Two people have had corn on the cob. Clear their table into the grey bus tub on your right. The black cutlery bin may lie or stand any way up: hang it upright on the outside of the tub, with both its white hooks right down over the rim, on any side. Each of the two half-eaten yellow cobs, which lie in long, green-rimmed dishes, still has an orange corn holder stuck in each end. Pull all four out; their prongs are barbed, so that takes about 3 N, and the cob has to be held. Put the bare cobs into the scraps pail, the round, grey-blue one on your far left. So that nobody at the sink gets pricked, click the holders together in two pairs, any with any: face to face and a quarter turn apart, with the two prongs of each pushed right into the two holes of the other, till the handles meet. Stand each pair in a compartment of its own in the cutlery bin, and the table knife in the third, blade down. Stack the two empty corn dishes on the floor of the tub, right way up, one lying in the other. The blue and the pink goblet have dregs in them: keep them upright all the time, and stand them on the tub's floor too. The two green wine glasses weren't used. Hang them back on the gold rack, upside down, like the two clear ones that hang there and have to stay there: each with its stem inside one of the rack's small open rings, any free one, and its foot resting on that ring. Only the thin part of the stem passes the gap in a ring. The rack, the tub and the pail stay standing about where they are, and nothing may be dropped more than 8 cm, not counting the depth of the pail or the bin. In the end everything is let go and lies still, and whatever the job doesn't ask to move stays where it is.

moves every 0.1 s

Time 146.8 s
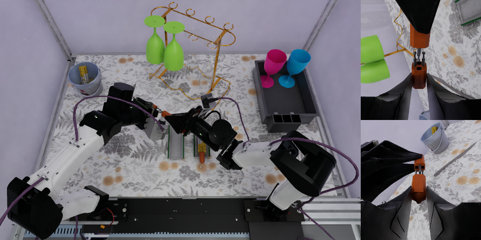C560 R488685363424490564545563563020 L475687371560562551467577445020

hold
hold
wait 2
R501500500500500500506 L502500499500501500506
L503500498500502500500
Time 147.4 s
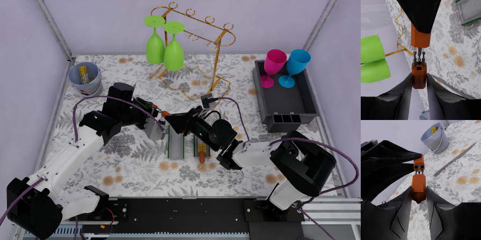C560 R488685363424490564545563563020 L474687371560562551468577445020

L506500497500503500500
L508500495500504500500
L510500494500505500500
L510500493500505500500
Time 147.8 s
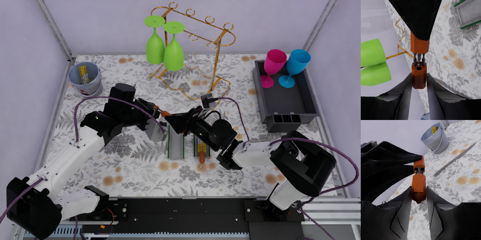C560 R488685363424490564545563563020 L476687370561562550466577446020

L511500493500505500500
L511500493500505500500
L512500492500505500500
L511500492499505500500
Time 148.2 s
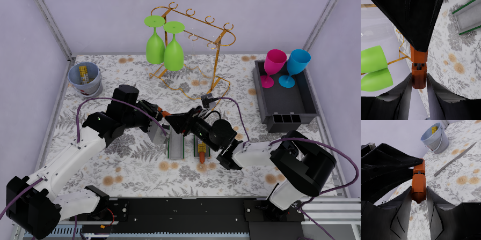C560 R488685363424490564545563563020 L479687368563562547464577447020

L508500494499504500500
L507500494499504499500
L508500493498505499500
L510499491498506498500
L512499490498507498500
L513499489498507497500
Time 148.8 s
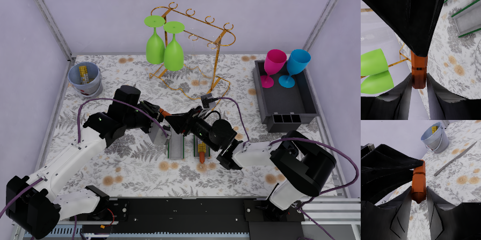C560 R488685363424490564545563563020 L481687367564562546463577448020

L512499490498507497500
L510499491498507498500
L508499492498506498500
L509499492498506498500
L508499492498506498500
L508499493498506498500
L508499493498506498500
L508499493498505498500
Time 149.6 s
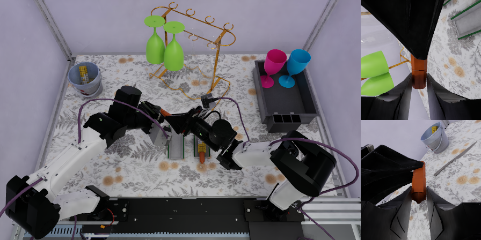C560 R488685363424490564545563563020 L482687367564562545463577448020

L508499493498505498500
L507499493498505498500
R499500500500500500490 L503500498499502500521
L498500502500499501521
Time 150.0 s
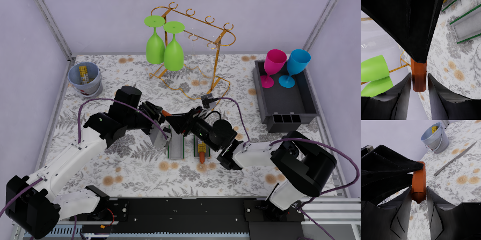C560 R489685363424490564545563563020 L484686364569561540462577449032

L494500505501497502517
L486501513503491505500
L481500514502489505500
L477497513502487505500
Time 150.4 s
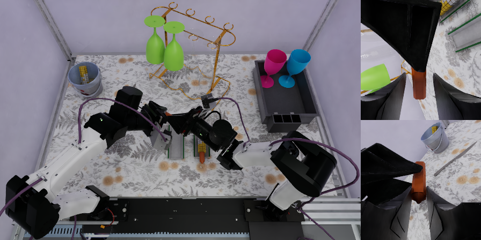C560 R489685363424490564545563563020 L486686363572560536461577449040

R503501498 L471491509499485503500
R507501495 L466486505497483502500
R521502494497501497490 L464485505497482501500
R534503492493501493490 L466489506496482502500
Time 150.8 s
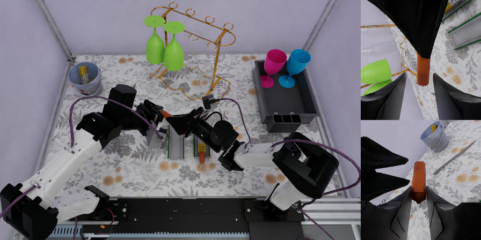C560 R491685362424491564545563563020 L483681360572558537465577446040

R544503496489502489490 L471499508497484504500
R549507503486503485490 L475505511497485505500
R539520503484502484490 L477507513499486505500
R537533503479500480490 L478505514500486505500
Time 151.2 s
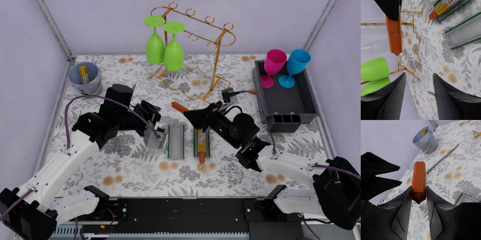C560 R505679363427499568552564557020 L482680359572559536467575443040

R536533503477499478490 L479504515501486505500
R533525503480499481490 L479504515501486506500
R537516501482499482490 L480504515501487506500
R538518498482498481490 L482503513502489506500
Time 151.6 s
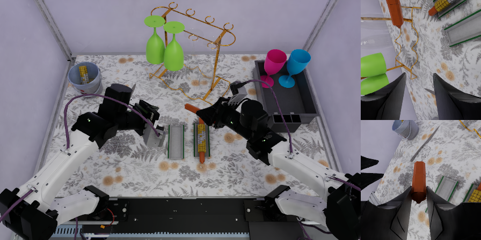C560 R517682366430521569563563544020 L480681360570560538469574440040

R536519498483498482490 L485502511503491505500
R539517498482498482490 L491502509502491504508
R540517496481498481490 L496502507500491502508
R536514496483498483490 L499503505499493501506
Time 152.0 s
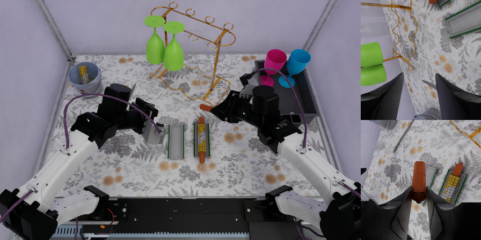C560 R529683369437540567574559534020 L476682362565562544472573438047

R538515497482498483490 L506505504497490499500
R540521495480497482490 L511508504495487498500
R537521495481497484490 L513509505495487498500
R540518495481498483490 L514511508494483497500
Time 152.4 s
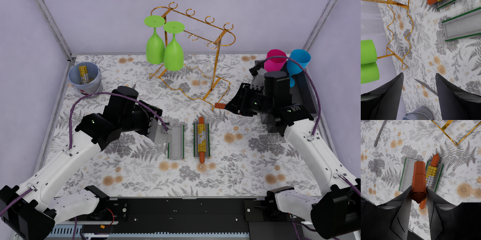C560 R541684372446557562582551525020 L479683361562564546479569431048

R540516493480497483490 L513513511493480497500
R536514493481497485490 L513511510494482496500
R540514493481498485490 L514510510494480496500
R542516491479498484490 L514508511494479495500
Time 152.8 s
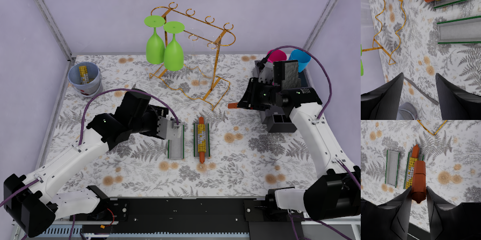C560 R552684374455571555589542518020 L482688361555568549492563422048

R538514491481498485490 L515506510496481495500
R542513493480499484490 L516505511495480494500
R545514491479499483490 L516505511495479494500
R542512491481500485490 L516503511496481494500
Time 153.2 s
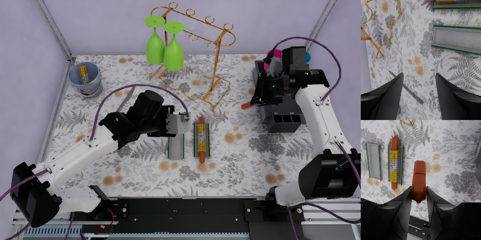C560 R564684377467583545594532512020 L486691361548571552508556417048

R545512492480500484490 L517505510496481494500
R546512489479500483490 L517507509495480494500
R541510490480500485490 L516505509496482495500
R545511490479500484490 L518506508495481495500
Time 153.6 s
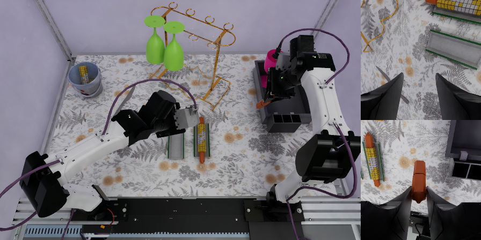C560 R576685380480591536598519506020 L491694362542573554524548416048

R547511487477500484490 L517508507494479495500
R542509487479500485490 L515508506495481496500
R539515487481500486490 L515512504493480496500
R535520484482500487490 L514515503491478497500
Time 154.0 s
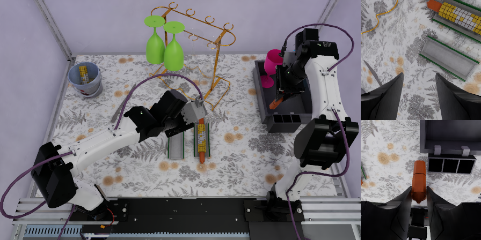C560 R587687381492596525600507503020 L496696364537574556541541419048

R526521485485500490490 L517517503489475496500
R520521488489500493490 L518519502488474496500
R512515489491499496490 L517521501488473496500
R508513489492499497490 L516521500488473496500
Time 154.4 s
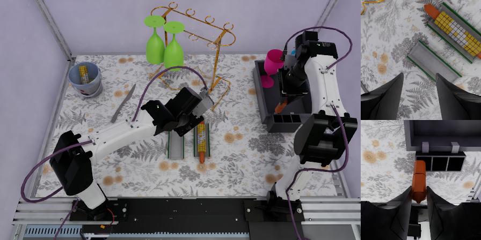C560 R591690381498598520600501503020 L502700365528579554562528426048

R507510489493499498490 L516520500488473497500
R506510490493499498490 L516520499488473497500
R505510489493499499490 L515521498487473497500
R505510489492500499490 L514522497487473497500
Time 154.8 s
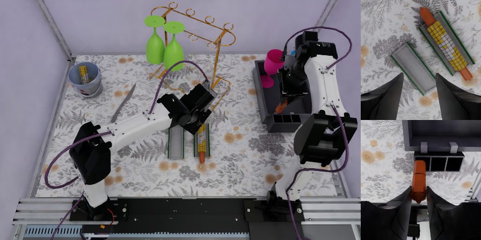C560 R592690381499598520600500503020 L509704366521585549580514442048

R504509489493500499490 L514522497487473498500
R503507491494500500490 L515523497487473498500
R501505492495500500490 L515523496487474498500
R500503495497500500490 L515524494486474498500
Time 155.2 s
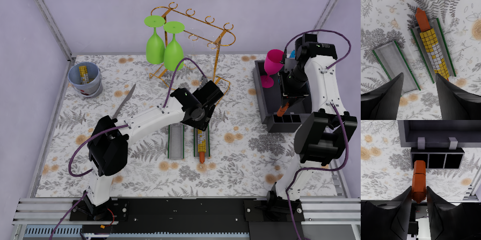C560 R593692379500599516600500503020 L514708367515589544592505461048

R499501497 L515524493485475498500
L516524493485475498500
L511526492487479499500
L507527491489484501500
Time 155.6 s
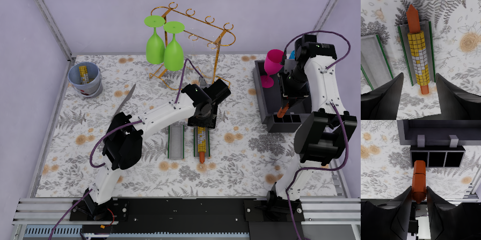C560 R593693378500599514600500503020 L521714367510593535599495486048

L502526491492488502500
L503522494494492502500
L502517495496495502500
L501516496497497502500
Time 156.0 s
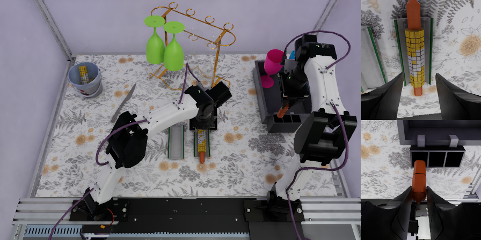C560 R593693378500599514600500503020 L522717366509595530600492496048

L500517497498499503500
L499519498499500503500
L499521498499500504500
L499522498499500504500
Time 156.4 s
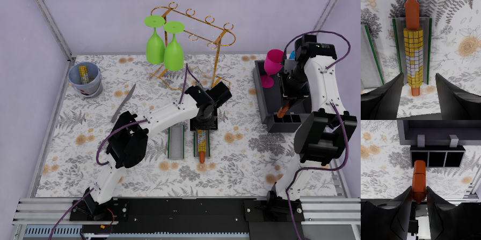C560 R593693378500599514600500503020 L522718366509595530600491497048

L498522498499501504500
L497521497499501505500
L496519497499502505500
L496518497499502505500
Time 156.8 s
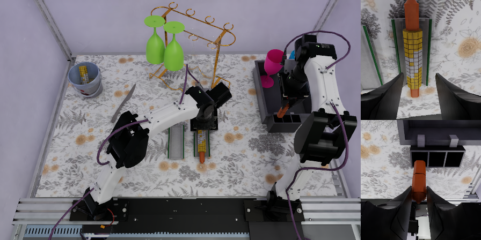C560 R593693378500599514600500503020 L523719366509595530600491498048

L496518497499502505500
L496517497499502504500
L497512498500501503500
L498504501
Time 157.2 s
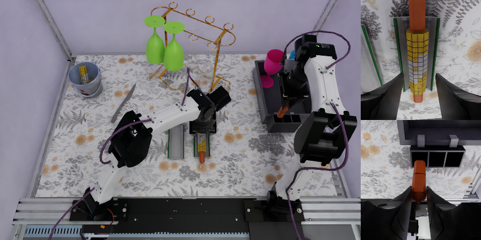C560 R593693378500599514600500503020 L521724365506596528600494499048

L500498502
L501497502
L500497501
L500497500
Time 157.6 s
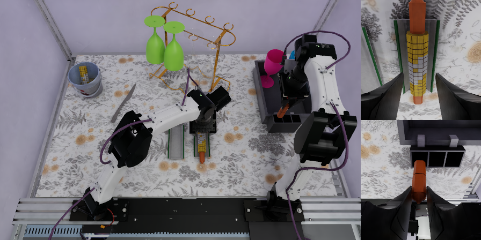C560 R593693378500599514600500503020 L521724366506596529600495499048

L500497500
L500498500
L500498500
L500498500
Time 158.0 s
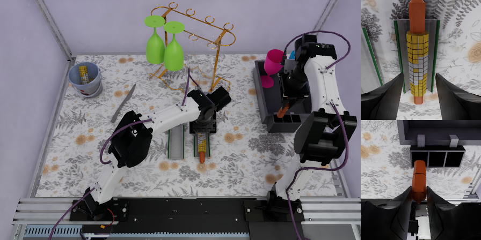C560 R593693378500599514600500503020 L521724366506596529600495498048

L500498500
L500498500
L500498500
L500498500
L500498500
L500498500
L500498500
L501498500
L500498500
R500501500 L501499499
R500502500 L501501498499500501500
R500506500 L502504497499500502493
R500508501 L502508496498500502493
R500510501 L501512496498499503494
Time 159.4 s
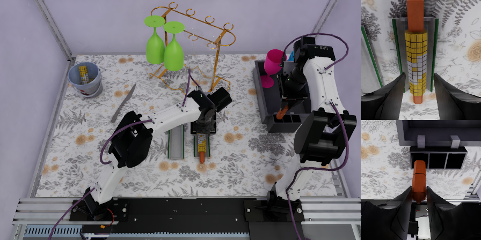C560 R593695378500599513600500503020 L522724365506596529600495497042

R500510502 L499516497497499504500
R500510502 L498520497496499505500
R500509503 L497523498496499506500
R500509503 L498520498496499505500
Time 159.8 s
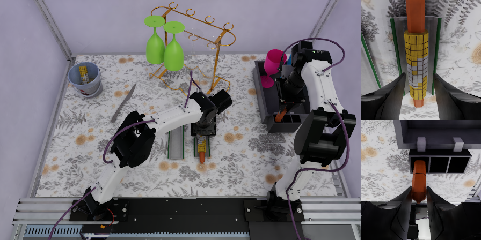C560 R593699377500599512600500503020 L522727365503596527600497497041

R500510503 L498515498497498504500
R500510503 L499509499498499503500
R500510503 L500506499498499502500
R499509504 L500506499
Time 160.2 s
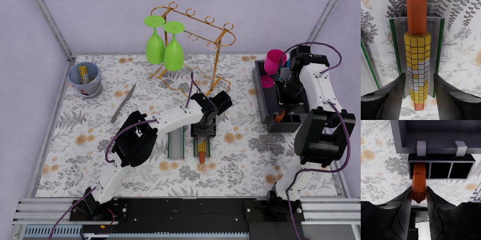C560 R593704377500599512600500503020 L521729365502596526600498497041

R500508504 L499506499498499502500
R499506503 L499507498498499502500
R499505503 L499506498498499502500
R499505503 L499505498
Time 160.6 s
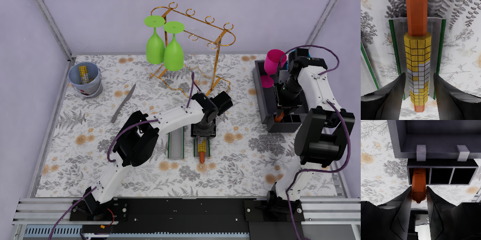C560 R593707378500599513600500503020 L521730364501597525600500497041

R499505503 L500502499
R499504502
R499503502
R499500502
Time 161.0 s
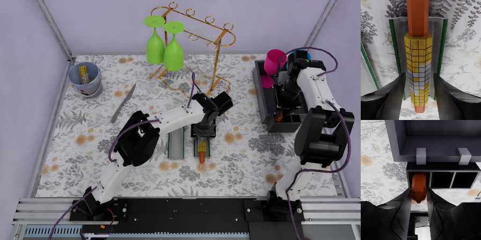C560 R593708378500599513600500503020 L521731364500597525600501497041

R499499502
R499498502
R499498501
R499498501
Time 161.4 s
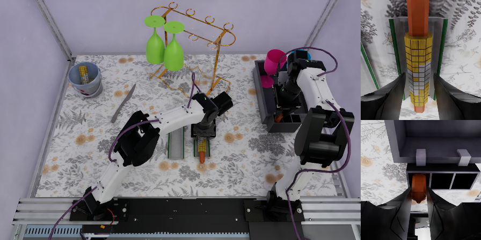C560 R593708378500599514600500503020 L521731364500597525600500498041

R499498500
R499498500
hold
hold
hold
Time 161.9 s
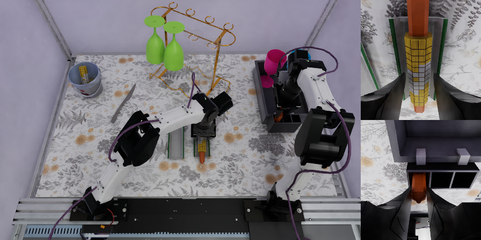C560 R593708378500599515600500502020 L521731364500597525600500498041

hold
R499500500499499500516 L500500500500500500474
R499500500499499500516 L500500500500500500474
R500500500499499500515 L500500500500500500482
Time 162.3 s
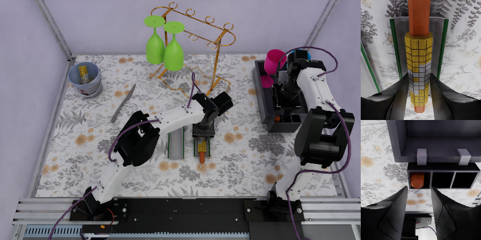C560 R593708378500599515600500503034 L521731364500597525600501498030

L500500500500500500487
L500500500500500500487
L500500500500500500487
hold
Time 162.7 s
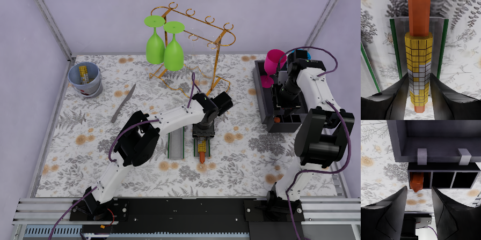C560 R593708378500599514600500503035 L521731364500597525600501498030

hold
hold
R500498501
R500497501
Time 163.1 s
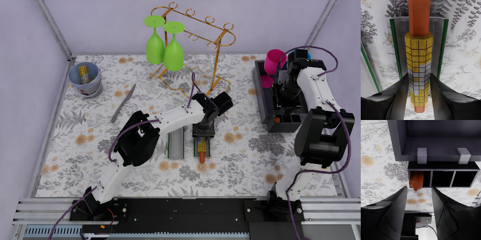C560 R593707378500599515600500503035 L521731364500597525600501498030

R500490500 L500495499
R500484500 L500491498
R500472499 L497480496501498500490
R500464498 L494471495501497500490
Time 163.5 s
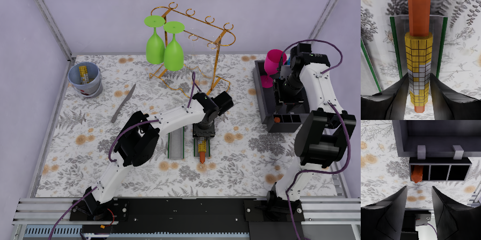C560 R593702379500599517600499503035 L521730364500597524600501498030

R500468496 L482468496501491500490
R499477493495500501500 L472465499501485499490
R492494488496498502514 L461465503502478498490
R486505486497496503514 L451467506502474499490
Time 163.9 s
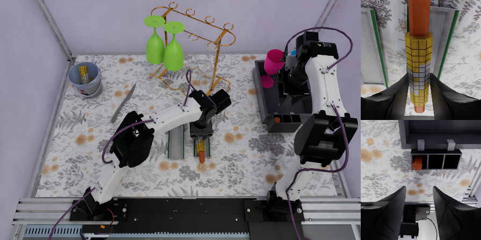C560 R593691380500598518600499503044 L517724362498597523600500510030

R473511484503493505510 L447473508502473500490
R461510482509490506500 L450480509502474500490
R459504487514490506500 L458485505502478501490
R457500493518489507500 L462486503502479501490
